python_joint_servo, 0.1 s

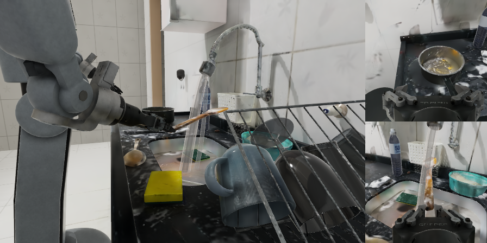R joints -82 -4 -32 120 48 40 27, 315 -305 103, 85 34 -40, 38 -92 2, 20. L joints 129 -72 -75 -135 -27 31 30, 296 356 159, 78 -18 -60, -23 -97 -2, 102. Camera 105 -843 245, 41 89 -20, 91 -42 0
right.servo_j([-1.425, -0.069, -0.554, 2.087, 0.836, 0.696, 0.476])
right.gripper.move(0.020)
left.servo_j([2.258, -1.259, -1.307, -2.362, -0.477, 0.537, 0.524])
left.gripper.move(0.102)

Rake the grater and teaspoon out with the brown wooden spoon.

right.servo_j([-1.447, -0.023, -0.589, 2.104, 0.813, 0.734, 0.650])
right.gripper.move(0.000)
